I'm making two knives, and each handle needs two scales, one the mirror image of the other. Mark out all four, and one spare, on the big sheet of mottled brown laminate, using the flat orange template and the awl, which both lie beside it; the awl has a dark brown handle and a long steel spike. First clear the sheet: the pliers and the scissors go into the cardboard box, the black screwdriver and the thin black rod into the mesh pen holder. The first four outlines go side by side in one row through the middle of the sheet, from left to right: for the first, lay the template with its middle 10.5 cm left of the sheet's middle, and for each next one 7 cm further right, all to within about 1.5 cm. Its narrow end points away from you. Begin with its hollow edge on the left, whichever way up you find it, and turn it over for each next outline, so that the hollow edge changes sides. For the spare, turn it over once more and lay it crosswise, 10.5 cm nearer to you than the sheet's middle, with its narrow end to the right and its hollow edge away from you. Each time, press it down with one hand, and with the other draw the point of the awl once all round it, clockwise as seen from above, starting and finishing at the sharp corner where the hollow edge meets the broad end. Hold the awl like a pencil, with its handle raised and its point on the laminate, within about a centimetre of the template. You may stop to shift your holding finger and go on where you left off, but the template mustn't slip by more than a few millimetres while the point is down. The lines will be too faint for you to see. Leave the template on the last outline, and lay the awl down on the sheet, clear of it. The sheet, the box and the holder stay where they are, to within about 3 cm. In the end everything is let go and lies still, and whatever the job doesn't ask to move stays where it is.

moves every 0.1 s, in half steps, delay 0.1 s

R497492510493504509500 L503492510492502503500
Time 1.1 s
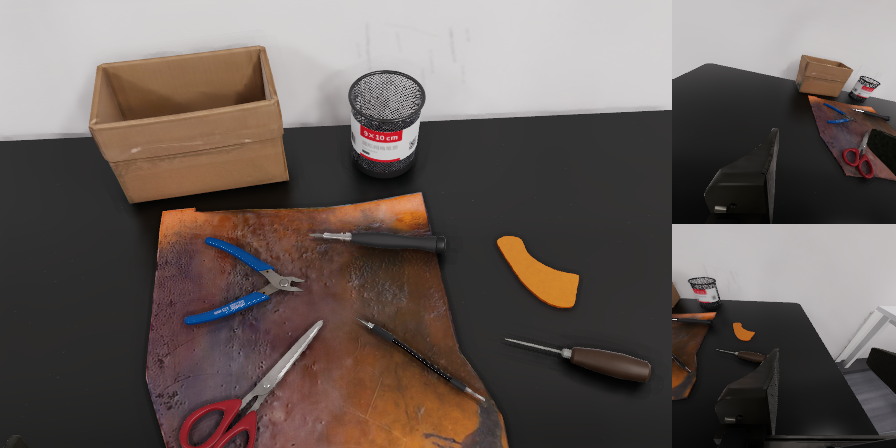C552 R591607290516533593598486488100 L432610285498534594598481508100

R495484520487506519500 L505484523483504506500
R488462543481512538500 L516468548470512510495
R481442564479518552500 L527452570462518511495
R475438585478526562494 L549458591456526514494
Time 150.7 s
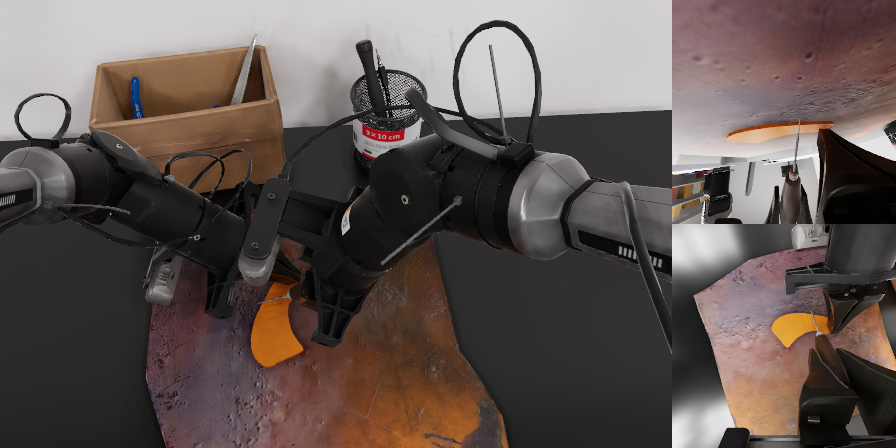C552 R493628329464591520521488597022 L487641340568573502513485598000

R500464498 L473572476490500515500
R500468502 L473572478490500515500
R499474504 L488524486490500515500
R497476508505500505490 L503476496490500513500
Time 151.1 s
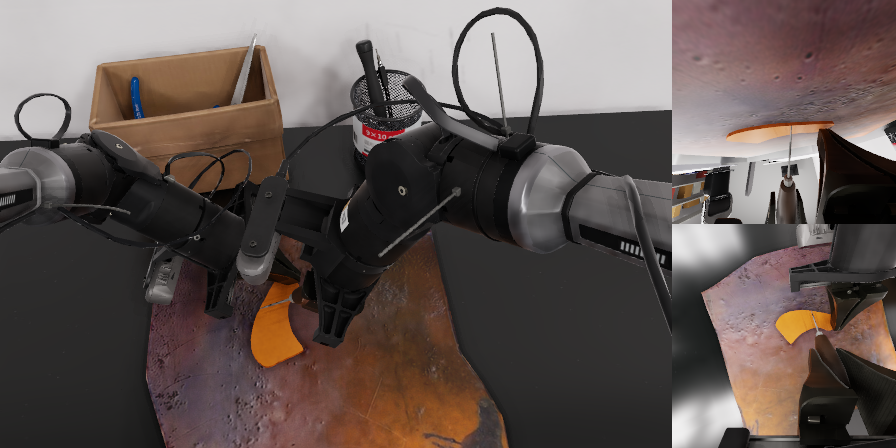C552 R494627327466592517520490597022 L487641340568574502513486598000

R497476508505500505490 L501466494492500513500
R497476508505500505490 L499456494495502509500
R494484499505500507490 L489446492
R491496489505498509490 L479440493
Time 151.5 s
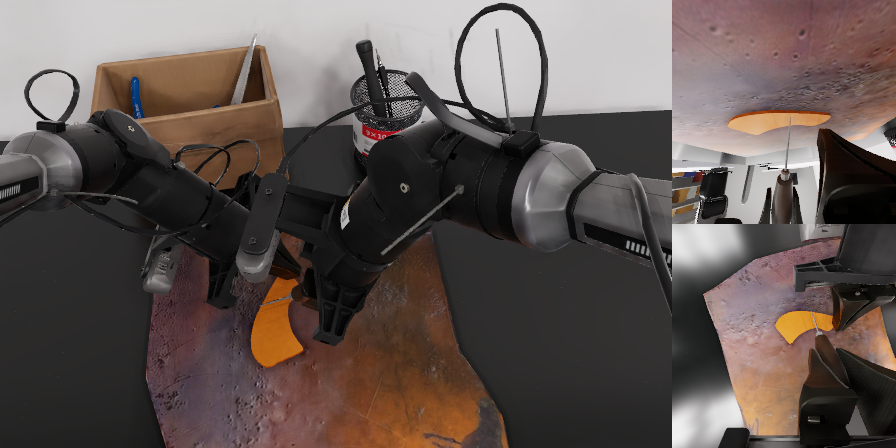C552 R493625328465592518521489597022 L487636341563578500513490599000

R493504489503500508490 L468444482
R493506495503500506490 L461448475498504500500
R494500501 L458468448494504499500
R494496503 L462490424490506499500
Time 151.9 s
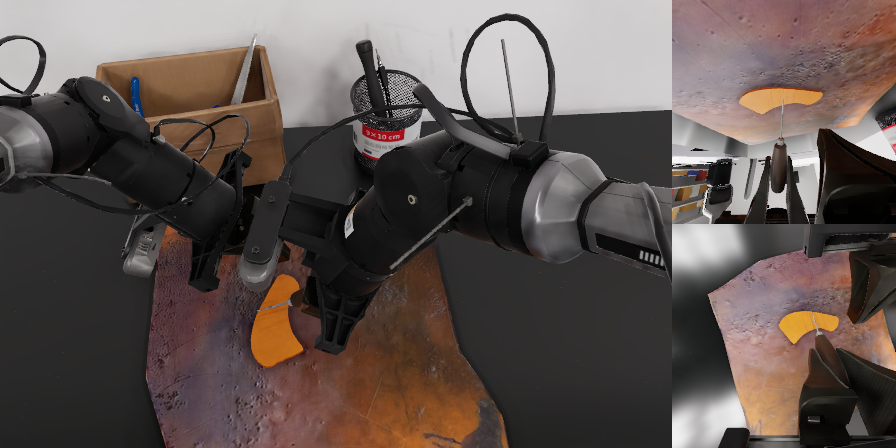C552 R493626326463591518520488597022 L483628337563577499513491599000

R496496503 L465506411490508501500
R496498503 L474510410490510499500
R497498504 L492522436494506497500
L507532461
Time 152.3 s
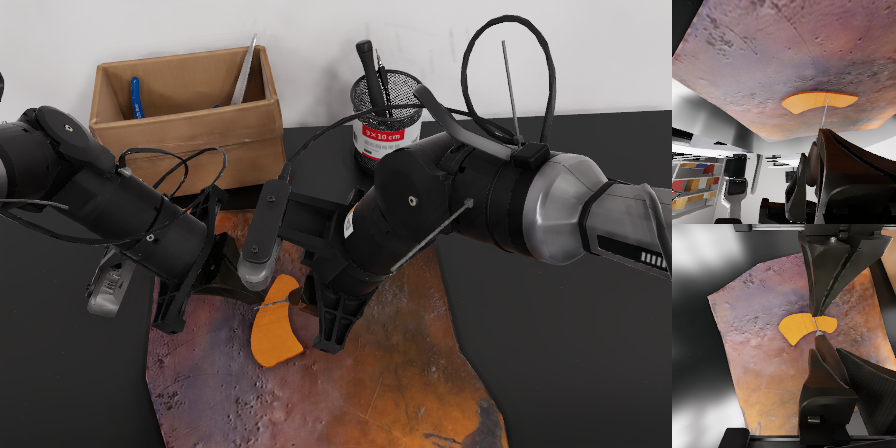C552 R493625326462590519521488597022 L480630325563577492517496598000

L515538482
L519538490
L513538492
L507536493
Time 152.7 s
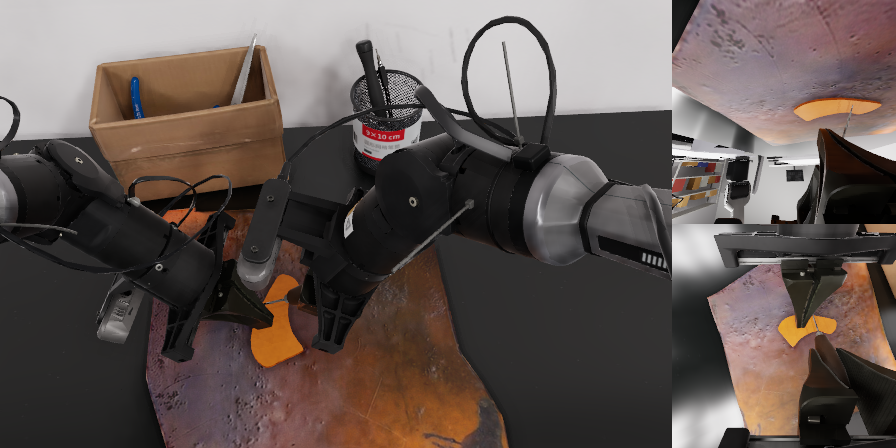C552 R493625326462590520521488597022 L483636323564577493517495598000

L501530492
L499526492
L499522492
L499520492
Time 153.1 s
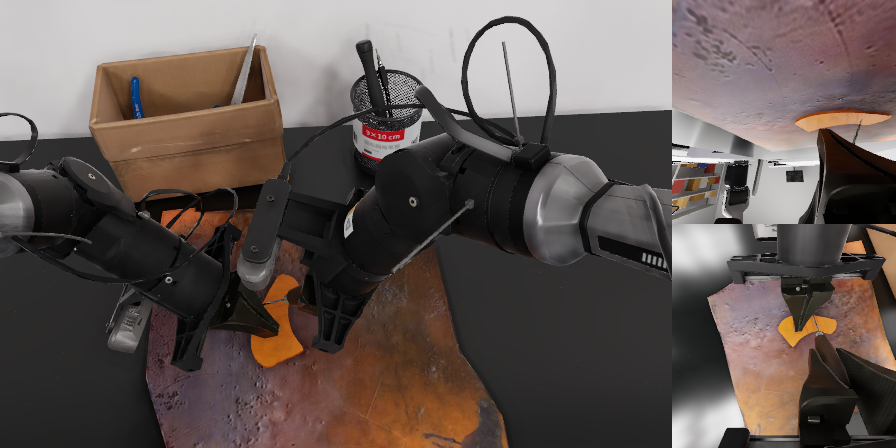C552 R493625326462590520521488597022 L483639323564577493516495598000

L491528489
L486538486
L480548483
L474560482
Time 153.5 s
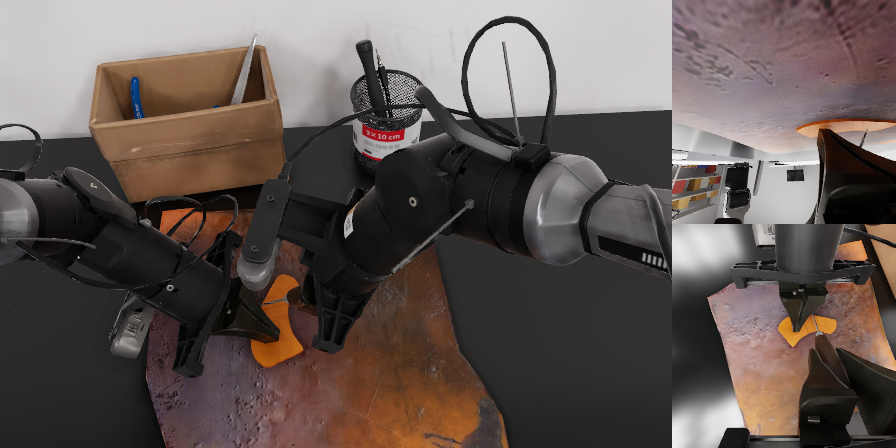C552 R493625326462590520521488597022 L483641323566575494517493598000

L471568478496502503500
L467576477493502507500
L467574477492500511500
L468574480494500513500
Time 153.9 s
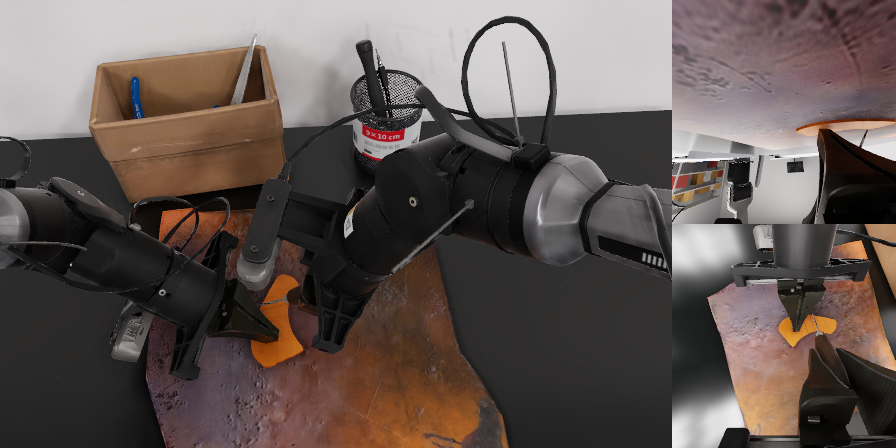C552 R493625326462590520521488597022 L483641323570571494517491598000

L468572482494500515500
L468572482494500517500
L468572482494500517500
L468572482494500517500
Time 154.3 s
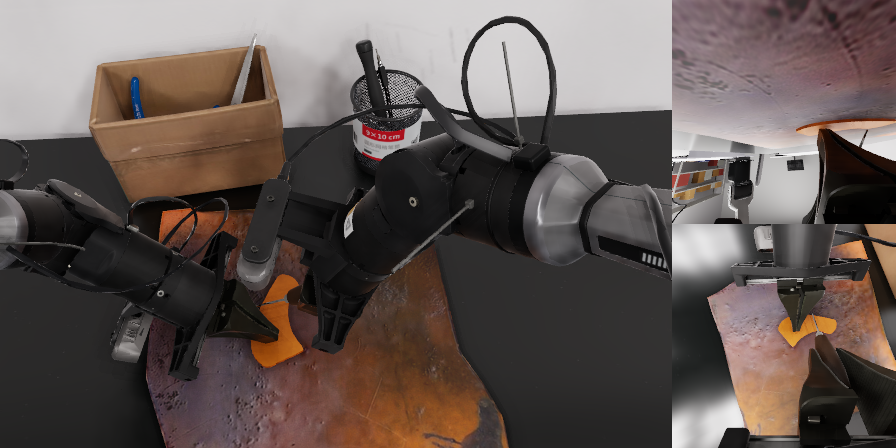C552 R493625326462590520521488597022 L483641323570571495517491598000

L468572482494500517500
L468572482494500517500
R499506504 L468572482494500517500
R501514508498500500490 L468572482494500517500
R500520512 L468572482494500517500
R502526514498502498490 L468572482494500517500
R503528521 L468572482494500517500
R504520519 L468572482494500517500
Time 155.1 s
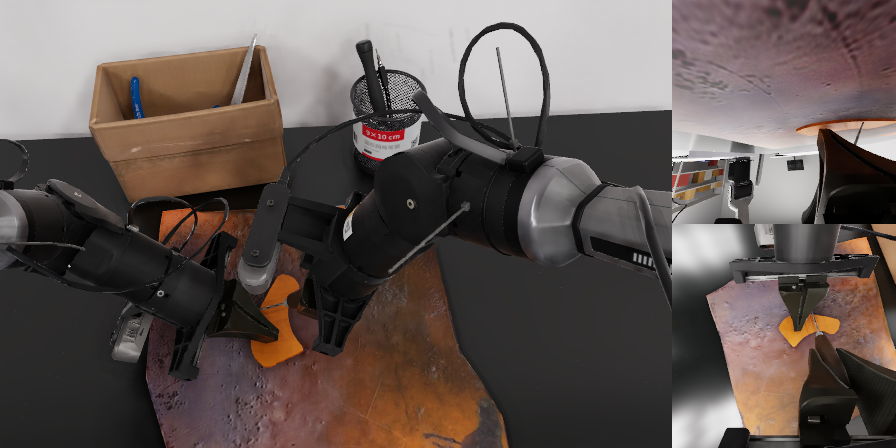C552 R492628327462591518520489597022 L483641323570571495517491598000

R504520513498502498490 L468572482494500517500
R503524504 L468572482494500517500
R504524501 L468572482494500517500
R509522507 L468572482494500517500
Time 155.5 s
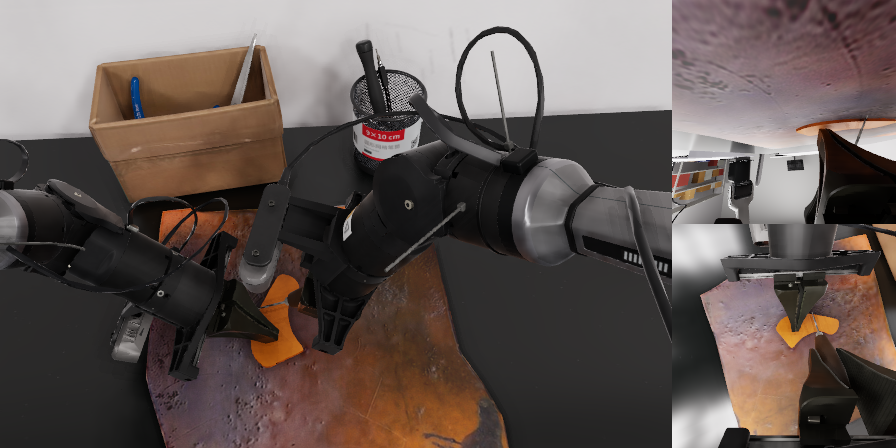C552 R492628328462590519521488597022 L483641323570571495517491598000

R515518512495500495490 L468572482494500517500
R518518518495500493490 L468572482494500517500
R521518523495500491490 L468572482494500517500
R523518521495500491490 L468572482494500517500
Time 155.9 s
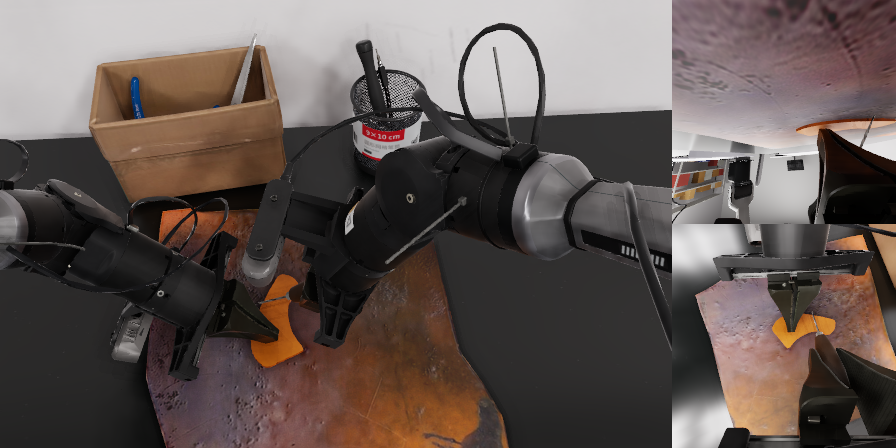C552 R493628330462590519521488597022 L483641323570571495517491598000

R521518521495500491490 L468572482494500517500
R523518521495500491490 L468572482494500517500
R521518521497500492490 L468572482494500517500
R521520521497500492490 L468572482494500517500
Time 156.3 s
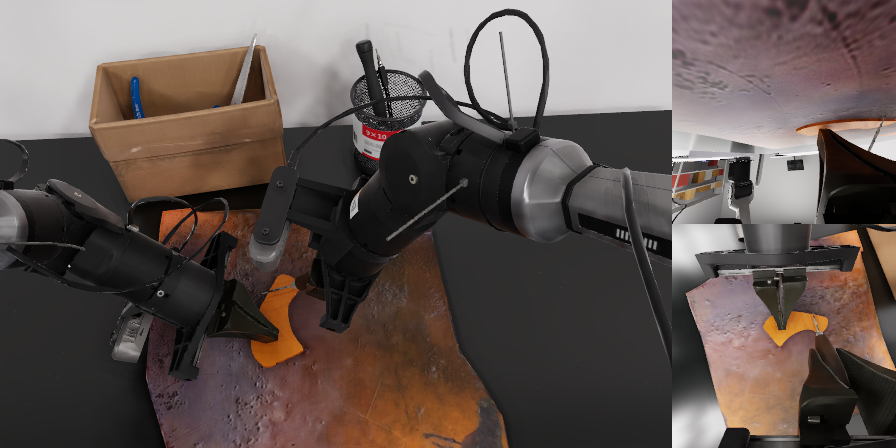C552 R495628333463591519521488597022 L483641323570571495517491598000

R523518521497500492490 L468572482494500517500
R523518521495500491490 L468572482494500517500
R523518521495500493490 L468572482494500517500
R523518521495500493490 L468572482494500517500
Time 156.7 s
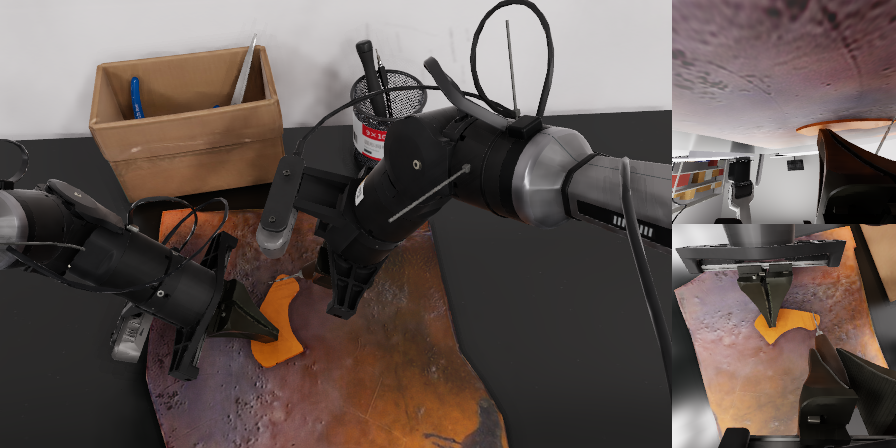C552 R496628336464591519521488597022 L483641323570571495517491598000

R521518521495500493490 L468572482494500517500
R522518517495500493490 L468572482494500517500
R522518513493502495490 L468572482494500517500
R525512509494502497490 L468572482494500517500
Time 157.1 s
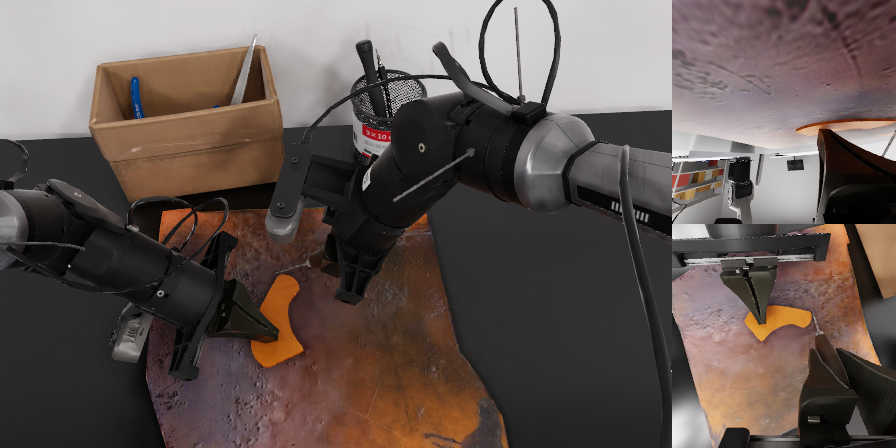C552 R498628339465592519521488597022 L483641323570571495517491598000

R527508506 L468572482494500517500
R526506503496500497490 L468572482494500517500
R527506495 L468572482494500517500
R529506492 L468572482494500517500
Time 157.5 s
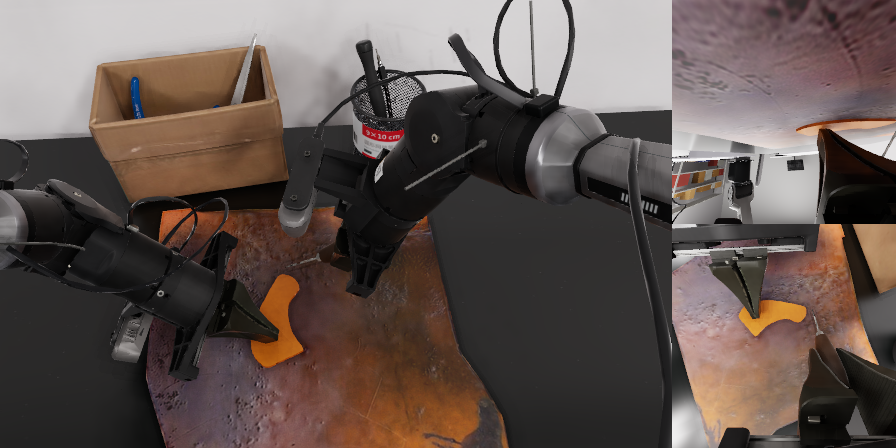C552 R501628340465592519521488597022 L483641323570571495517491598000

R525506493 L468572482494500517500
R523506491499502496490 L468572482494500517500
R524506489 L468572482494500517500
R522506489 L468572482494500517500
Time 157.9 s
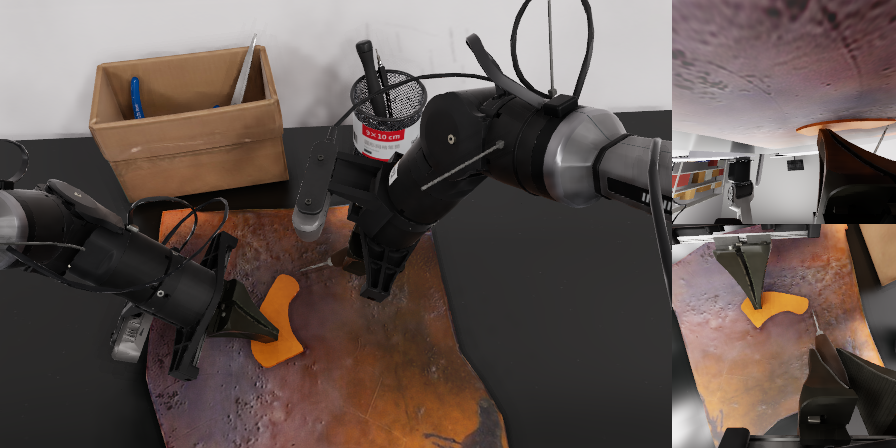C552 R504628338466592518521489597022 L483641323570571495517491598000

R518506488 L468572482494500517500
R514506484499500496490 L468572482494500517500
R513506481 L468572482494500517500
R513508479 L468572482494500517500
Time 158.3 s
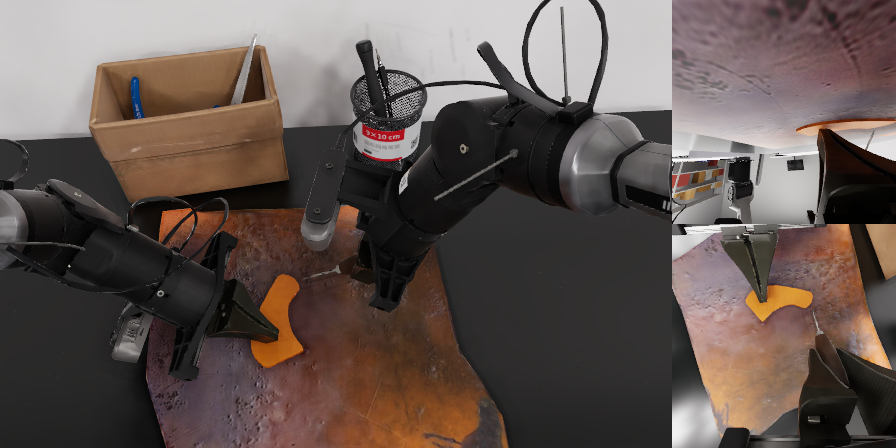C552 R506628336466592518521489597022 L483641323570571495517491598000

R513508478499500494490 L468572482494500517500
R510508483 L468572482494500517500
R505506480 L468572482494500517500
R501508478 L468572482494500517500
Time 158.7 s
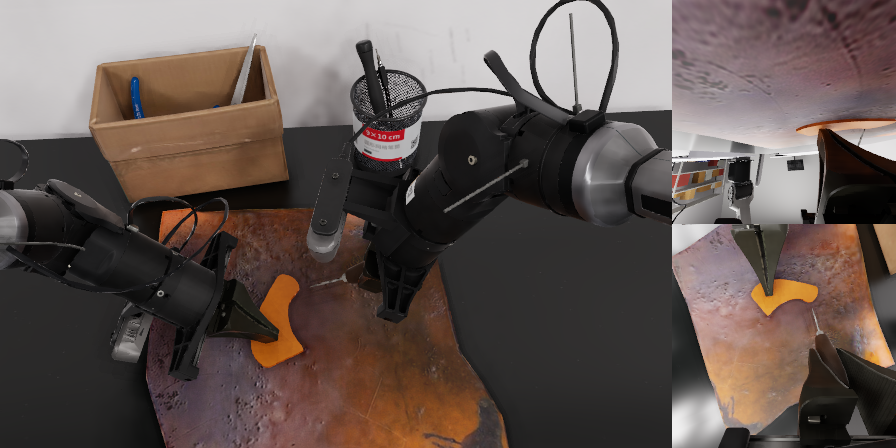C552 R507628333467593518521488597022 L483641323570571495517491598000

R500508482 L468572482494500517500
R496508483 L468572482494500517500
R494508483 L468572482494500517500
R492508483 L468572482494500517500
